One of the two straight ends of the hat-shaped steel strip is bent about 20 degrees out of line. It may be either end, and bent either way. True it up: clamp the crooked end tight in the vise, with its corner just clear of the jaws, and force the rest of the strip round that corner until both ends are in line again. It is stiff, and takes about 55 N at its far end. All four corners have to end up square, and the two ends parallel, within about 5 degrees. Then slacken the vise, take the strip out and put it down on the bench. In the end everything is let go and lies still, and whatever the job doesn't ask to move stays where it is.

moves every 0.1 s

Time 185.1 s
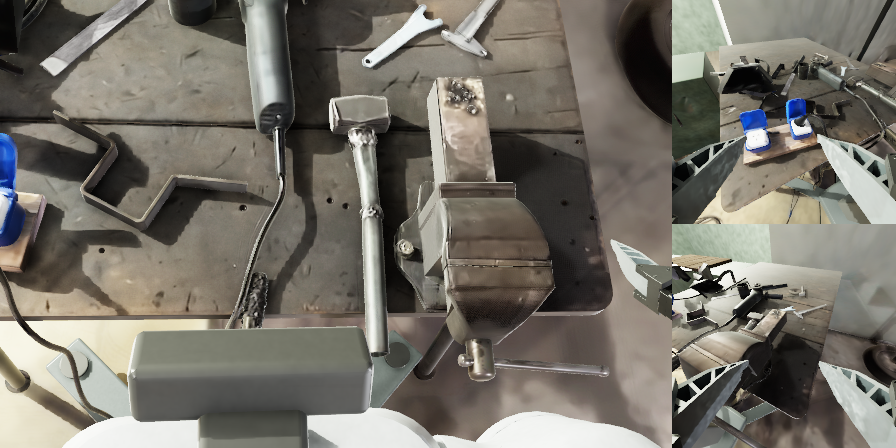C566 R596661323465558573590500544082e598633204 L400663312529559575594499465083e410621192

R485495521500499498460
R469490541501497496460
R454486550502493496461
R454487551501493496480
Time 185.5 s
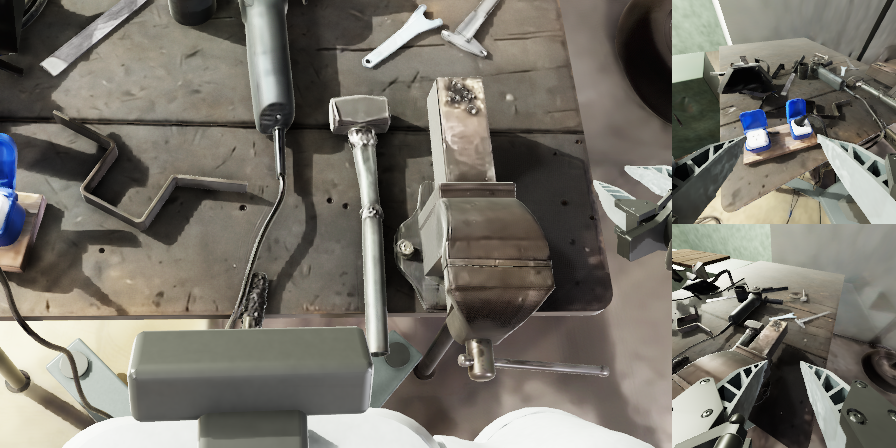C566 R586658338466560573589496545035e607634215 L400663312529559575594499465083e410621192

R451489548500493495492
R448491546500492494500
R443494541500492493500e528475567
R442497537499492493500e521467570
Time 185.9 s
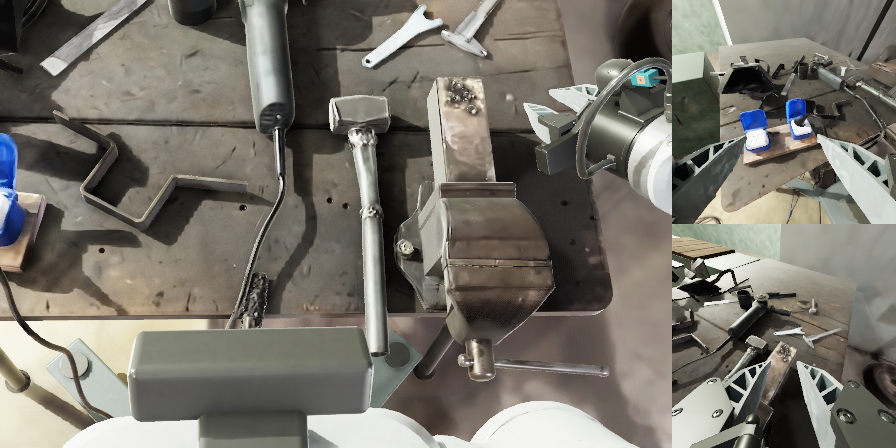C566 R567655356466563570586490550030e619628241 L400663312529559575594499465083e410621192

R438506530497491492500
R437509527496491492500
R435511521496491492500
R435512518496491492500
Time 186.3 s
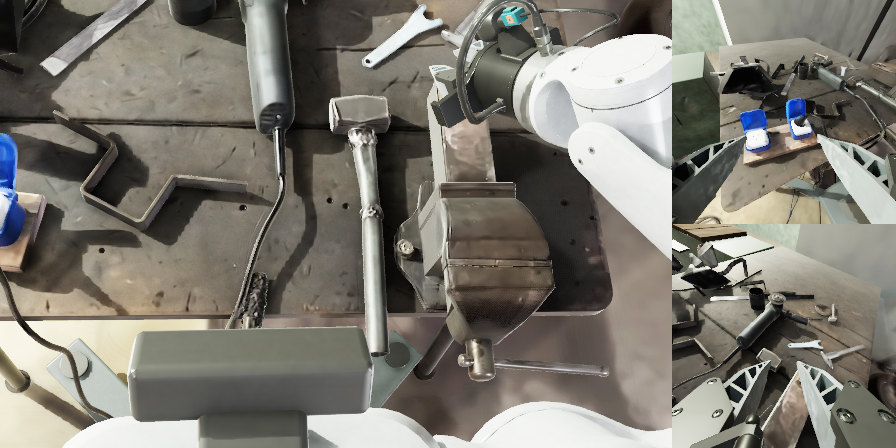C566 R546658366466568565580485557030e620617266 L400663312529559575594499465083e410621192

R434517510494491492500
R434519506494491491500
R433521499493490491500
R433522494492490492500
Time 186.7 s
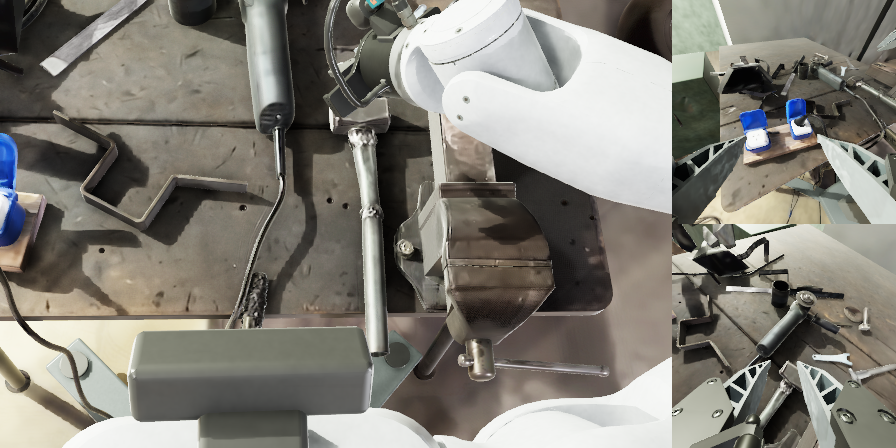C566 R518666369468579553571483568030e607606295 L400663312529559575594499465083e410621192

R436524487491490492500
R438525482490490492500e445478546
R441525475490490492500e443479539
R445524473491490492500
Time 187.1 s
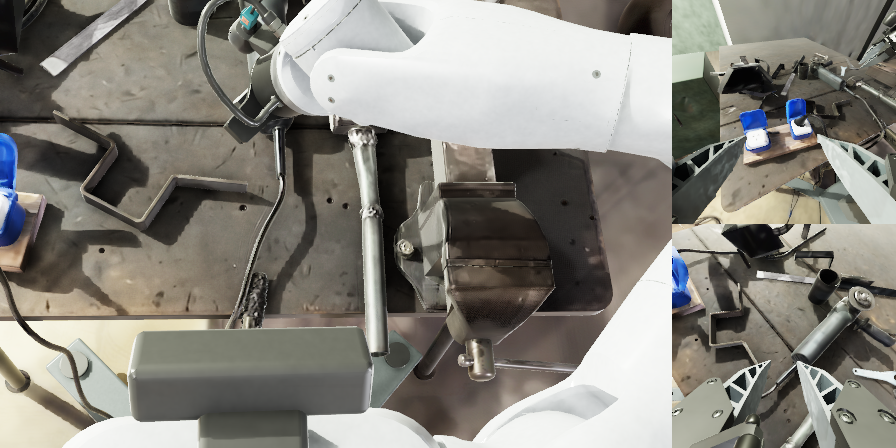C566 R495676360471588537561487578030e586600313 L400663312529559575594499465083e410621192

R446525469490490493500
R448528465489491493500
R449527465489491493500e437493518
R449527465489491493500e434493513
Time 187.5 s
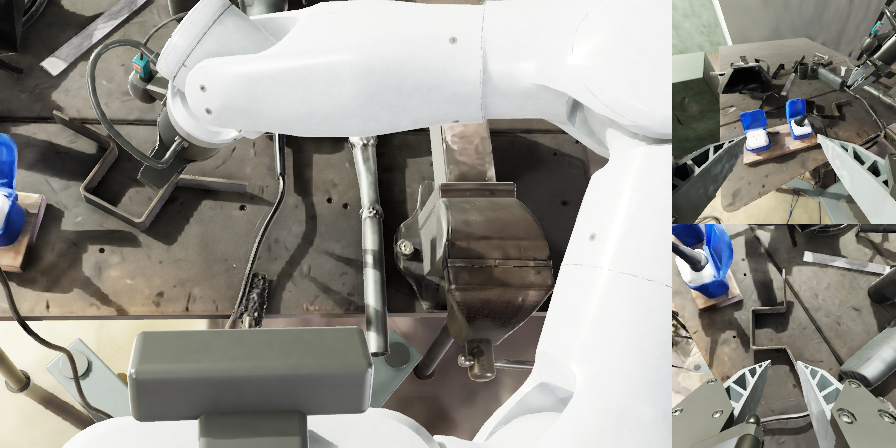C566 R478685348476595520551495586030e566598321 L400663312529559575594499465083e410621192

R458521473492492494500
R465518476493493495500
R480511485495497497500e471500501
R491504493e487496499
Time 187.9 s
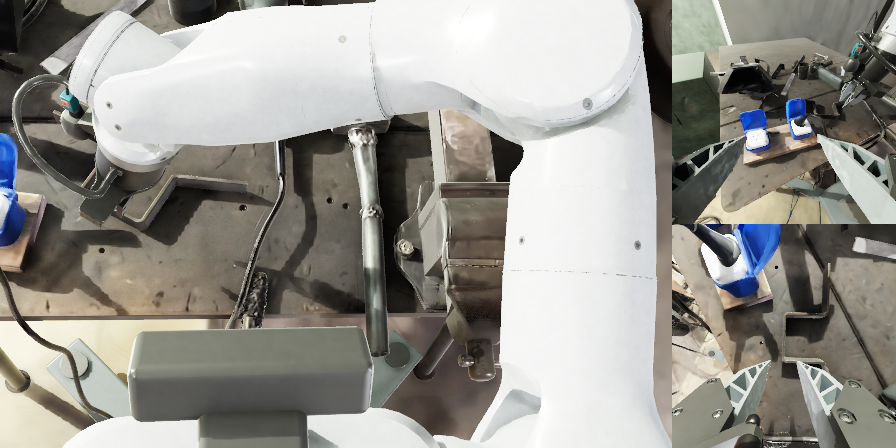C566 R464692339481598508544501590030e548599323 L400663312529559575594499465083e410621192

hold
hold
hold
R498517501
R496534500501501500500
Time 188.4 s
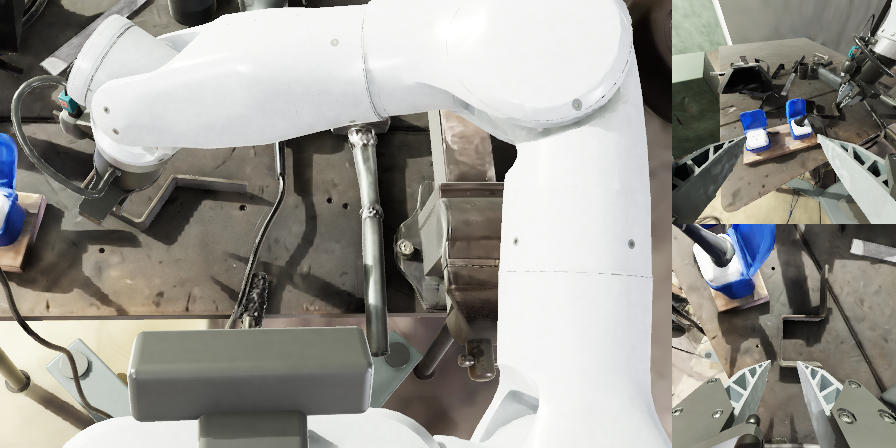C566 R463694340481598510544499590030e547599323 L400663312529559575594499465083e410621192

R496540496
R495535497e484513502
R495527499e485508500
R497521500
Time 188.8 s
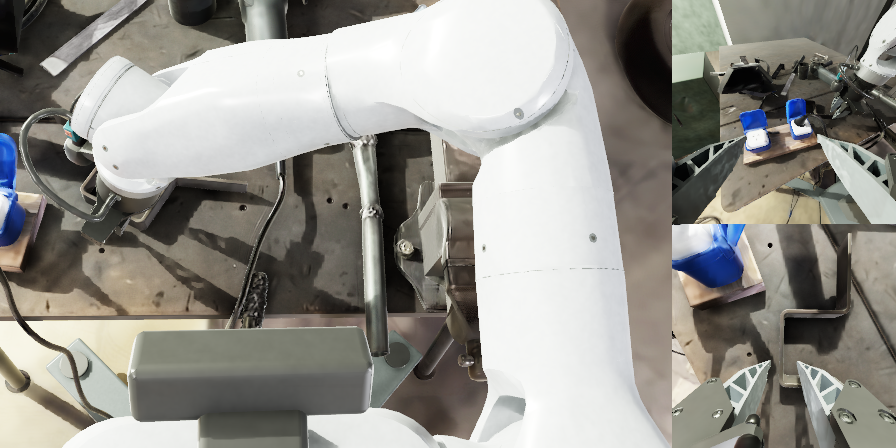C566 R462708340481598510545499589030e541605325 L400663312529559575594499465083e410621192

R498511499500500500470
R499505498500501500470
R500501499500500500483
hold
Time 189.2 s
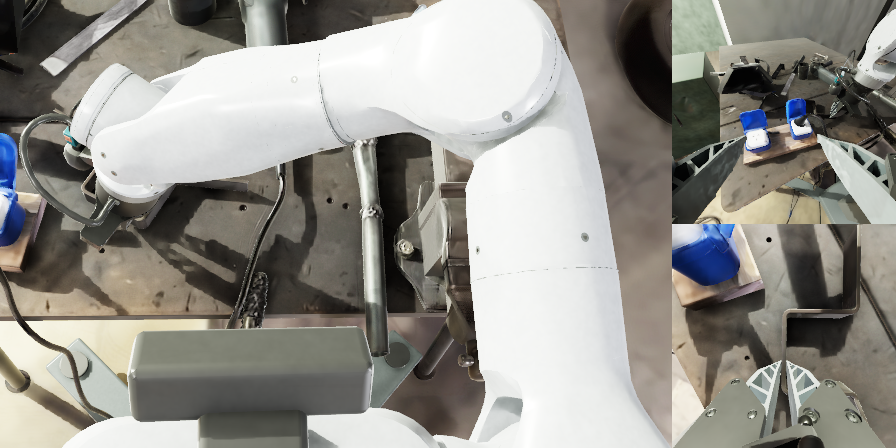C566 R461710340481598511545499589005e540607325 L400663312529559575594499465083e410621192

hold
hold
hold
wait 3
R501481501504498501496 L500500500500500500460
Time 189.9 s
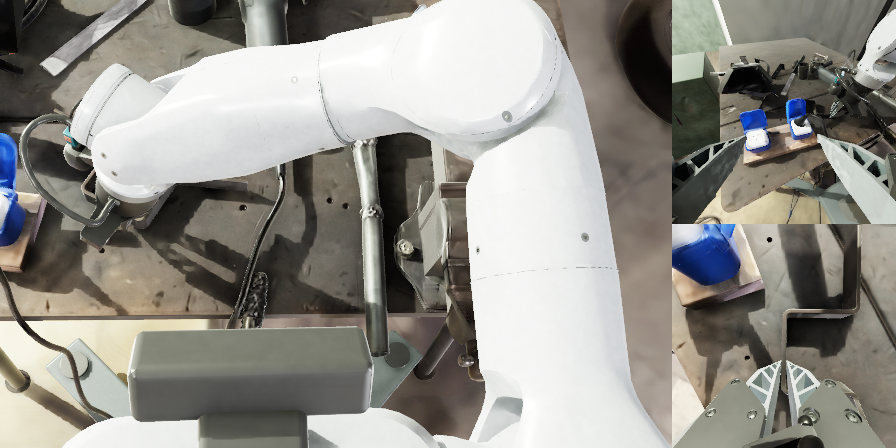C566 R462709340481598511545498590005e541605324 L400663312529559575594499465076e410621192

R502460502507495502496 L500500500500500500460
R500445505510493504496 L500500500500500500465
R501443508511493504496 L500500500500500500484
R502445509516489506496 L500500500500500500494
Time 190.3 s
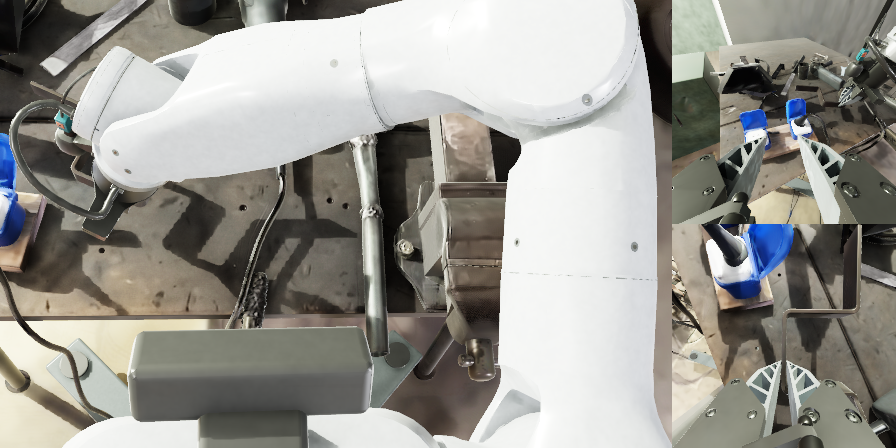C566 R462691340475595521535488593005e548594322 L400663312529559575594499465036e410621192

R502446512522485507496e527464485
R503453511524482508496e530471485
R504459514527481509496
R506467513526481509496 L511495508496502489500
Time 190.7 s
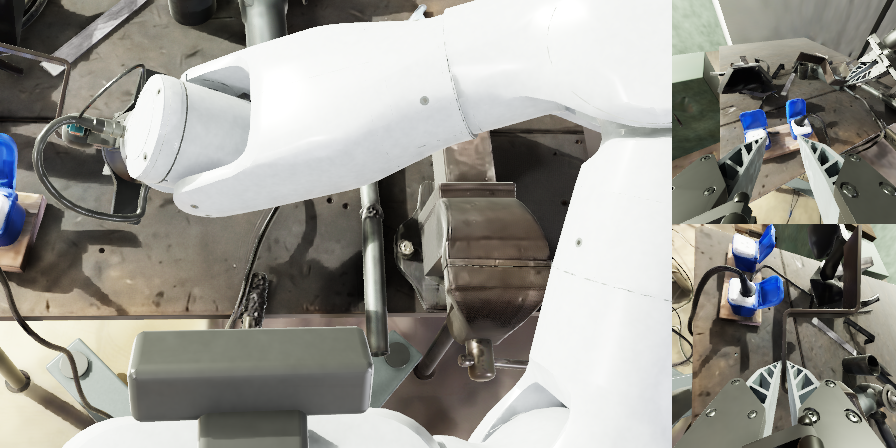C566 R463674345455578543512457590005e559585317 L401663313531559575593495464035e408621193

R506470512525481508496 L522491516492504477500
R506473513525482508496 L525488520491505474500
R506475514526482509496 L525488520491505474500
R507477514526482509496 L525489520491506474500
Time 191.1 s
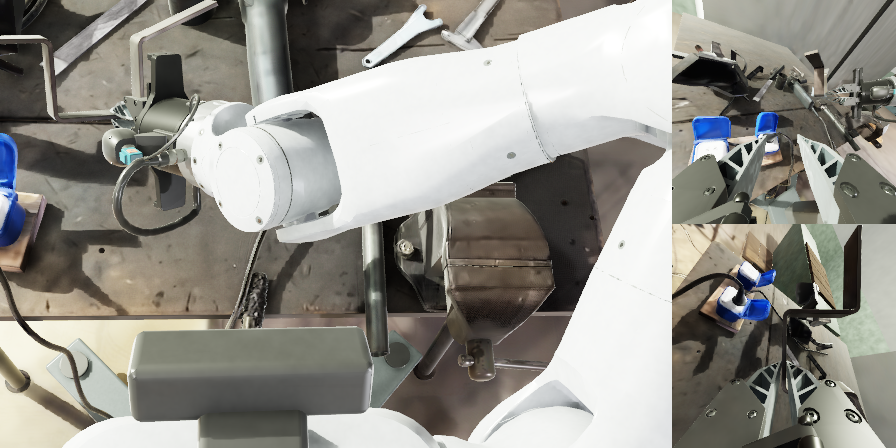C566 R463665348435556551497431572005e569583314 L410658319554552566584461462035e398621203

R507478514525482508496 L525490520490506474500
R507478515526482508496 L525490520490505474500
R507477517526482508496e518511498 L525489520490505474500
R507478518525483509496e516514501 L525490520490505474500e482492538
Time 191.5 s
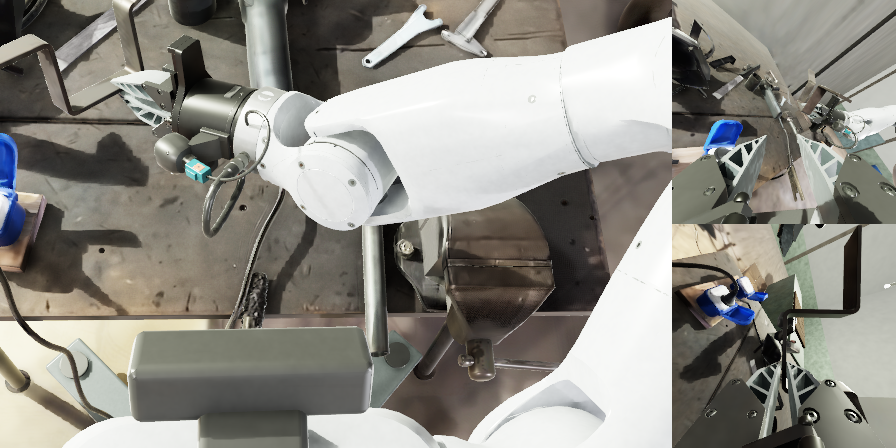C566 R464657352415528544489408538005e576585312 L421653327576535555559427465035e389621217

R508479519525483510496 L526491520490505474500e484491539
R507480518526482509496 L530493520489506474500
R507480518525483508496 L533492521489506474500
R506480517525483508496 L542493525491505478500
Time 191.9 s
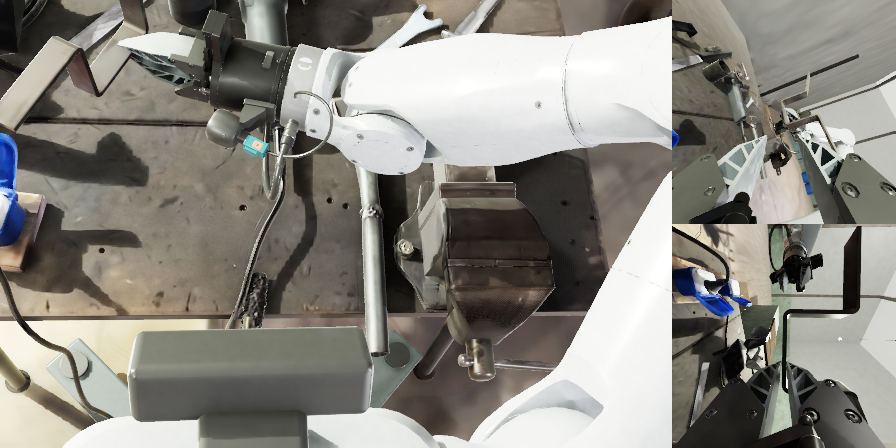C566 R467647357402500520499400495005e577591315 L435647338589506546520405474035e382619235

R504480516526482508496 L550495527493504482500
R502488513515490505496e496516508 L550498522496504490500
R500495508504498502496e501509503 L545501517498503497500
R500496502 L525500509
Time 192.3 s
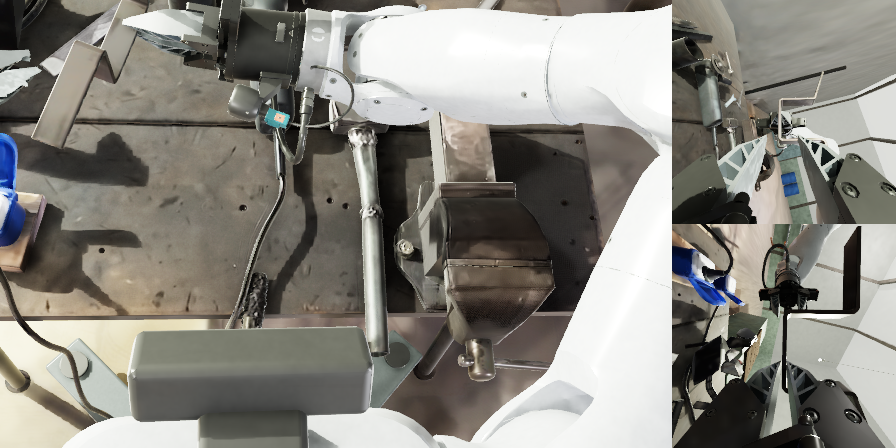C566 R468644360400493506505402479005e576596317 L451645347590496544507403478035e381620248

R500495502 L510500500
R500495502
R500494502
R500496502
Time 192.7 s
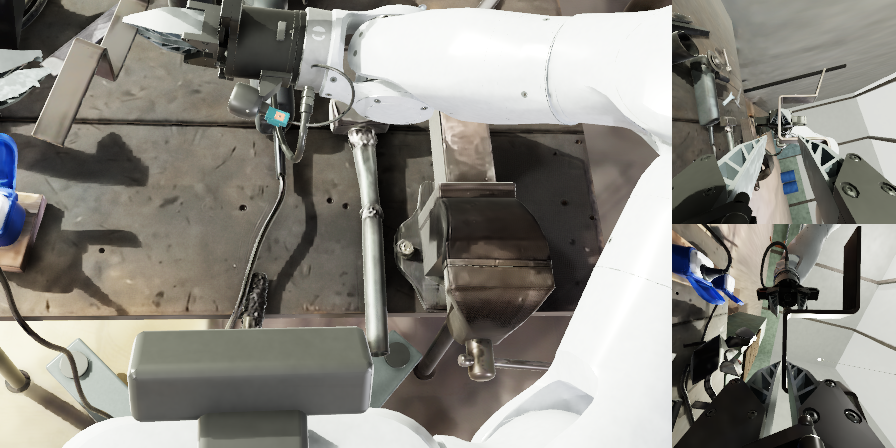C566 R468644360401492507506403478005e576596318 L453645347590496542506403478035e381620249

R500497501
R500498501
hold
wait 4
L512500508500499500489
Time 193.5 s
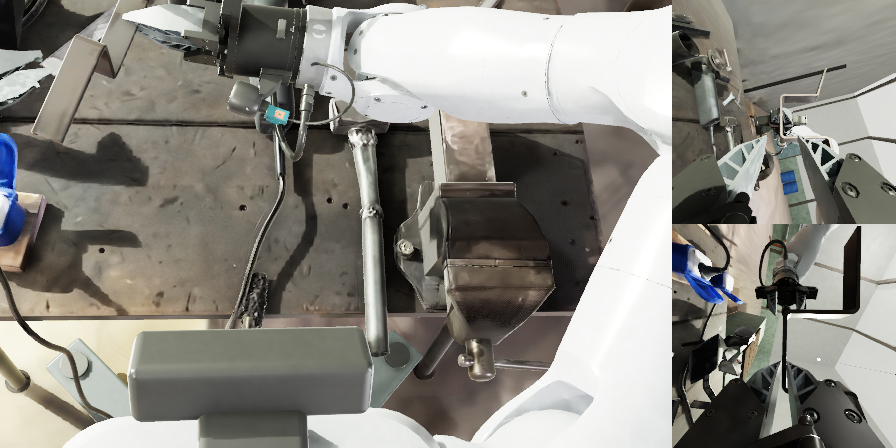C566 R468643361401492507506403478005e576596317 L454645348590496543506403478033e381620250

L524500516500499500489
L530499514500501500494
L527499512
L522498509
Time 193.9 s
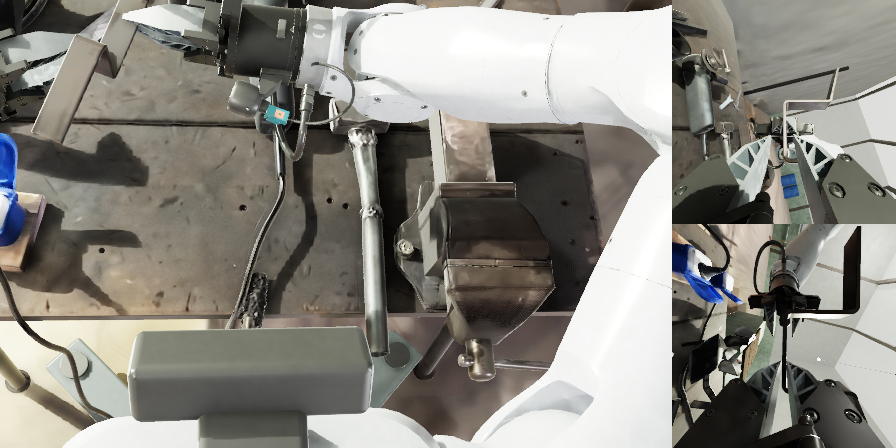C566 R468643361401492507506403478005e576596317 L462646353590497544507402479025e381620256

L518498507
L510498504500500499475
L504498501500500499475
L501499500501500500488
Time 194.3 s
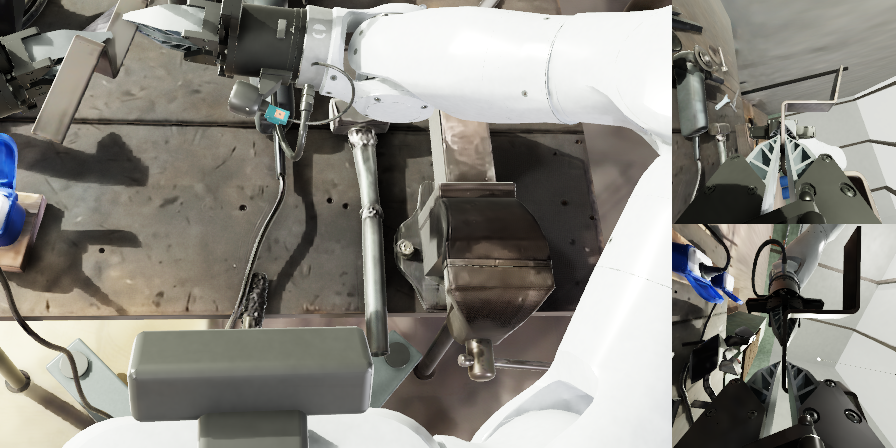C566 R468643361401492507506403478005e576596317 L467645355590496544506402479004e381620259

hold
hold
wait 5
R500500500500500500528
R500499500501500500528 L500500500
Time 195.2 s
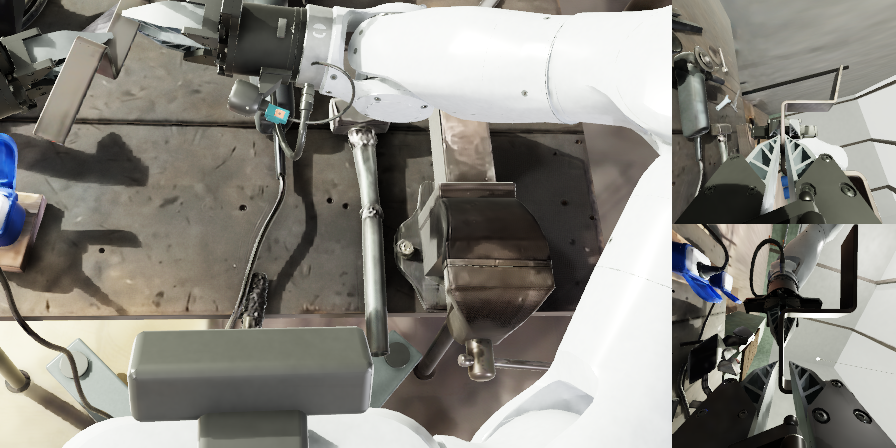C566 R468643361401491507507403478012e576596317 L467645355590496544507403478004e381621259

R528502500499502501520
R556506499496504502500 L499497501
R560500511486514508500 L499497501
R548492519478521513500 L499497501
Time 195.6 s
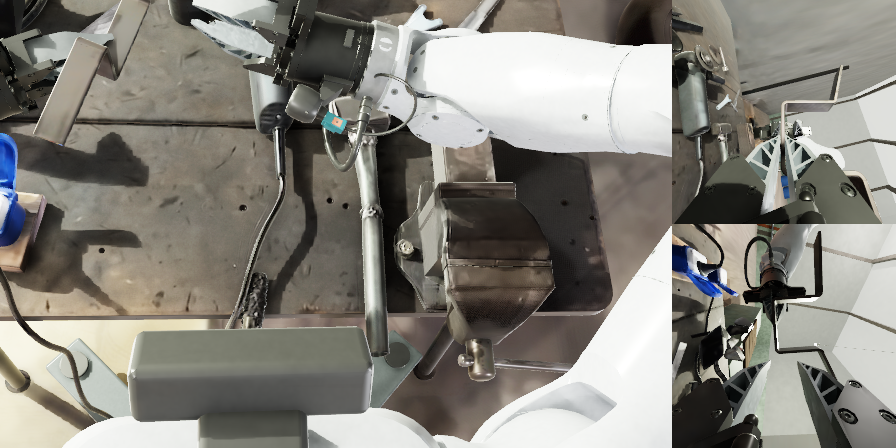C566 R483642363402486516512402485031e587596312 L467646355590496544507403478004e382621260

R539490517476523515469e539513474 L499498501
R536490517477523515469e536514474
R536490515476522516482
R536492513476521516500
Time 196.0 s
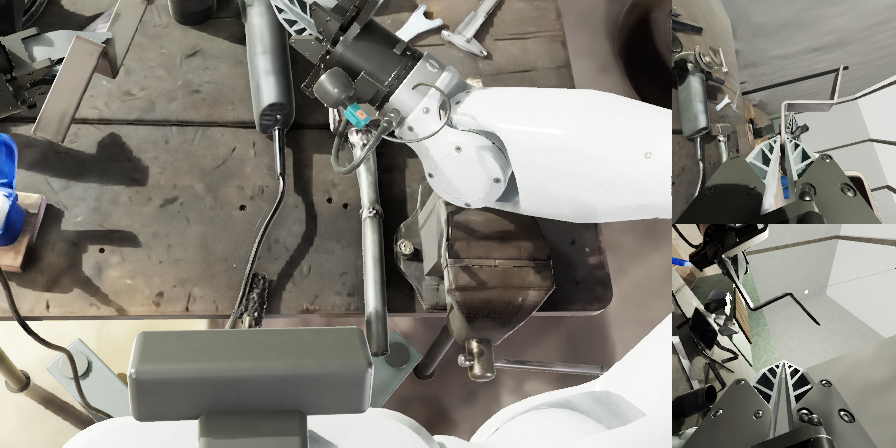C566 R498637371419478554533406512000e600601302 L467645355590496544506403478004e382621260

R538493505476520517500
R541496498476519517500
R545504482476515517500 L511500493505503508496
R549510469476511518500 L522502487511507515496
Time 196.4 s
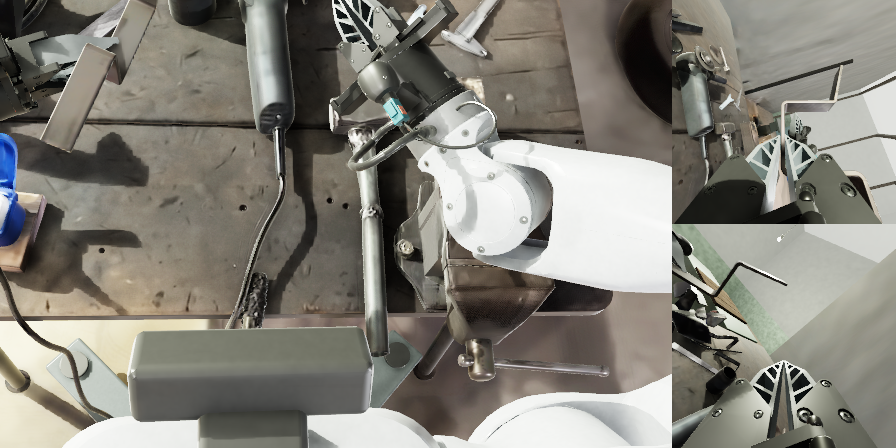C566 R515636371441486580559425530000e612605288 L468646354590499543511404476004e381620259

R551516467481506516500e535561404 L528500483513509517496
R550516471487502515500 L528501484513508518496
R558524468488502514500 L528499484513509518496
R557524460489501513500e470560380 L528499484513509518496
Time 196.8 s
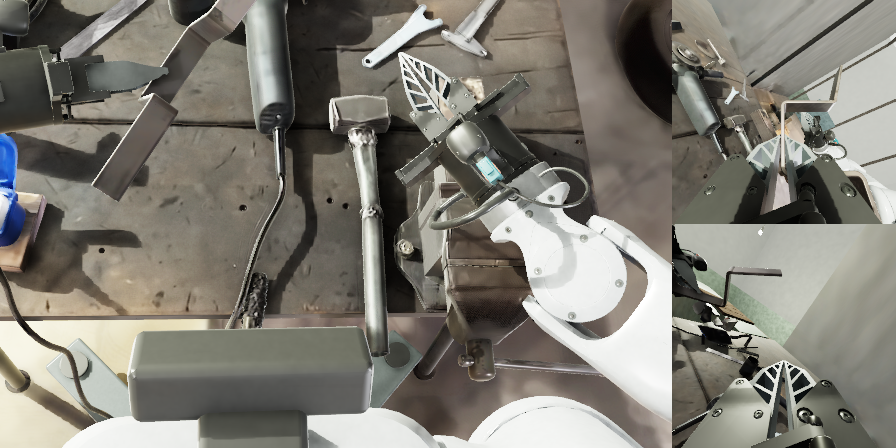C566 R534645355442494581571448547000e618630243 L480648347593520532533417454004e382619261

R558525450489502512500e455532387 L528500484513509518496
R555525442489502512500 L529501483513509517496
R543530434488501511500 L528500483514509517496
R533532430488500509500 L528501483513509518496
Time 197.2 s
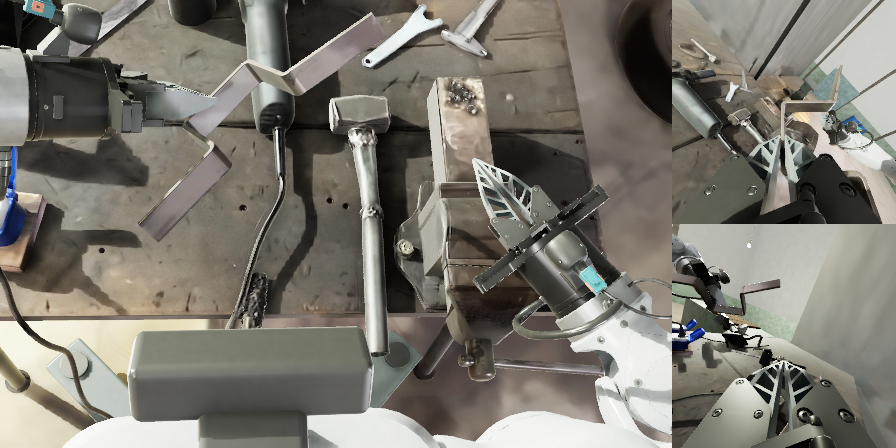C566 R551653330440495580577467555000e601632207 L491649341589539526546438436004e383616266

R525532432487500509500 L528500483513509518496
R520532436487500509500 L529501483514509518496
R525531440487499510500 L529501483514509518496
R532531443487498510500 L528501483513510518496
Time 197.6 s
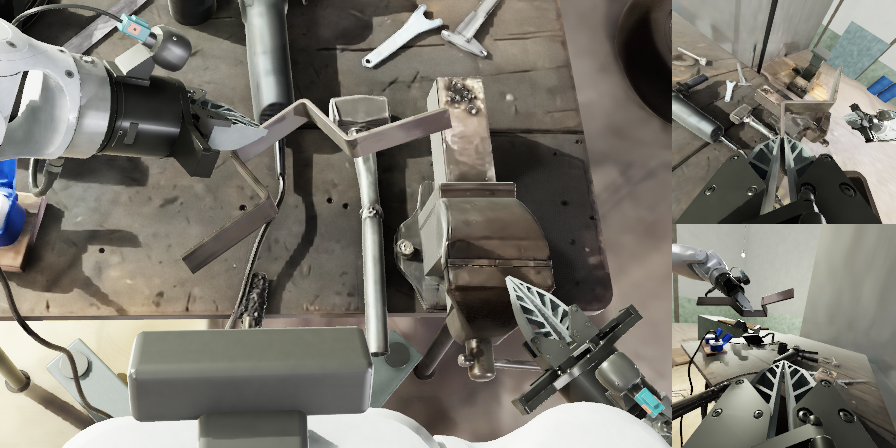C566 R559661308439497579579485560000e590617196 L501650335580555525550461423004e385613274

R532539447487501508500e485491491 L530503484513510518496
R527545450487503507500e480508487 L531505484513509518496
R519553466491513505500 L535512483513509517496
R509563478493519501500 L538519485512509516496
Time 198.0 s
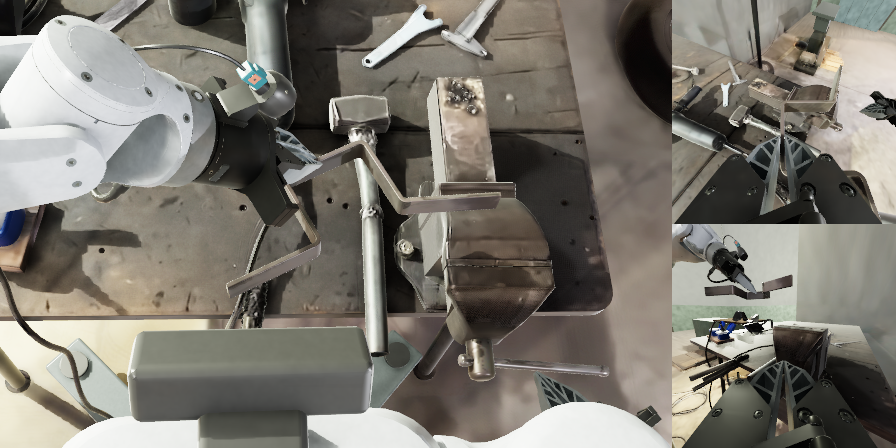C566 R571679290444505583583501556000e584617192 L513652329567569527547489412004e395604290

R497564489495522499500e444547481 L534525489507507511496
R493564497496524497500e428555484 L528528494504504506496
R494552503499523498500 L519526500502501502496
R493543503499519499500 L514522499
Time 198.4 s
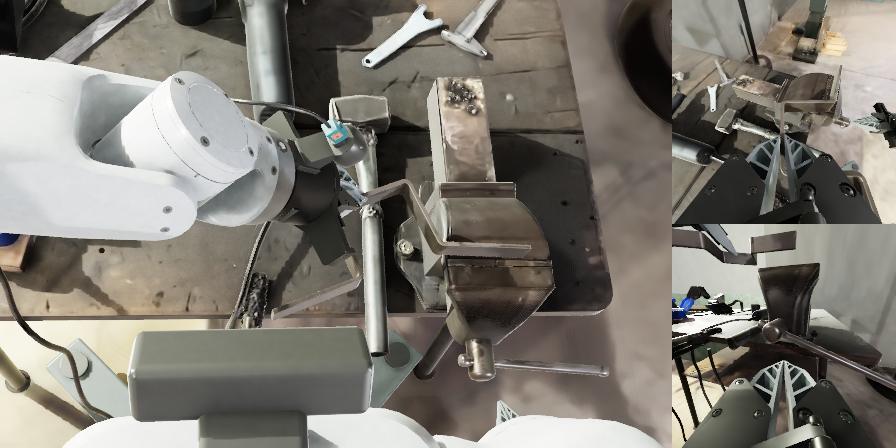C566 R569706287475513596597499525000e560636186 L525663326561574528541500409004e408602303

R495524502499510500500 L506513502
R497507501500503501500e485508502 L501505502
R498501499e494502500 L499501503
R498501499 L499501502
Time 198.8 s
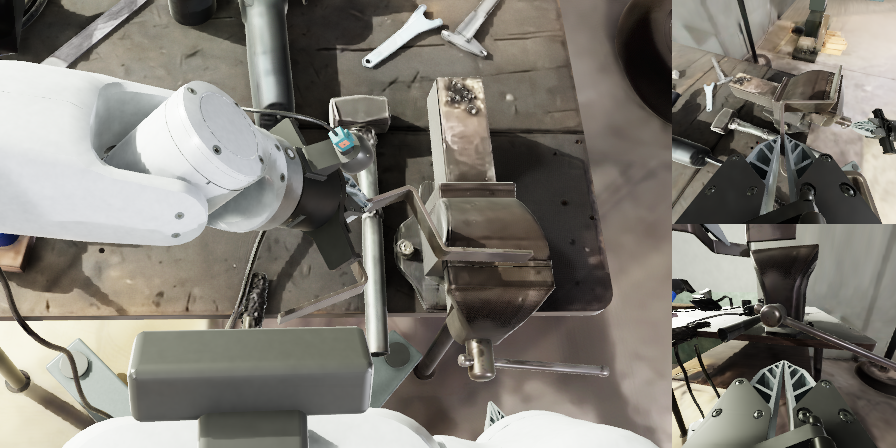C566 R569710288481513597598499519000e553641187 L526665326561574527541500409004e410603305

R498501499 L499501502
R498501499 L499501502
R498501499 L499501502
R498501499
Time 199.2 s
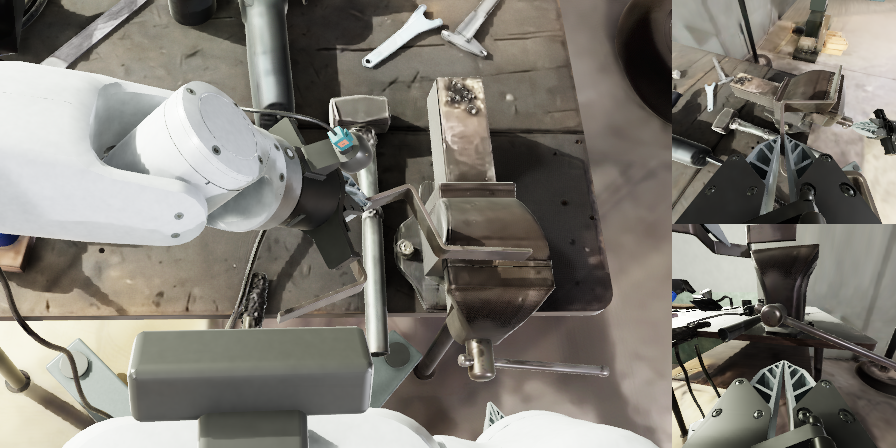C566 R569710288481513597598500520000e553641187 L526665326561574528541500409004e410603305

hold
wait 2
R502500511499499501500
R504499523
R505494530
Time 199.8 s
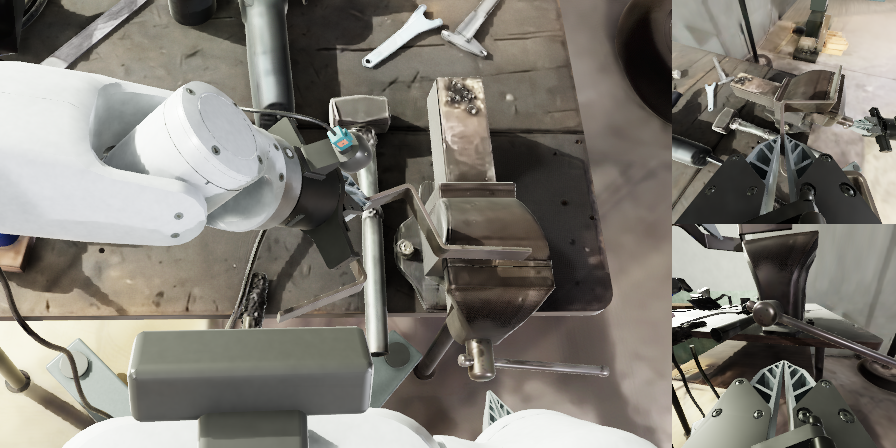C566 R569711292480515597598502520000e555642187 L526665326561574528542500409004e410603305

R504493529
R508490523
R513486517
R515481509
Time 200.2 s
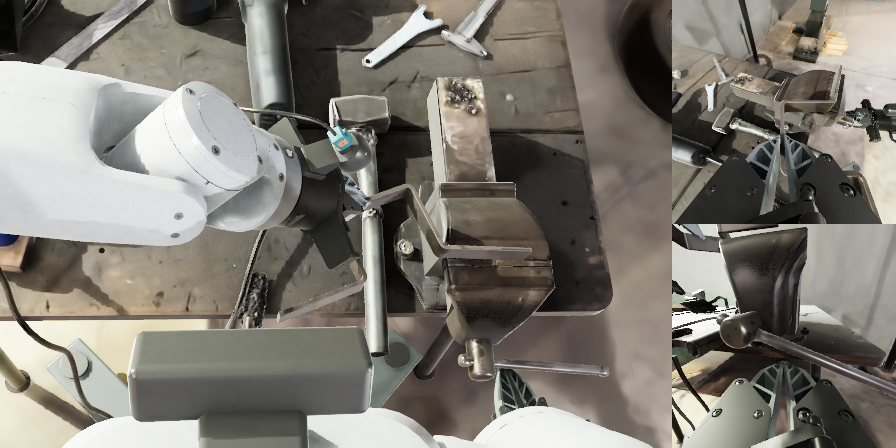C566 R573707300480514597598501520000e558645189 L526665326561574528542500409004e410603305

R513477504
R509471501
R507464502
R493459501
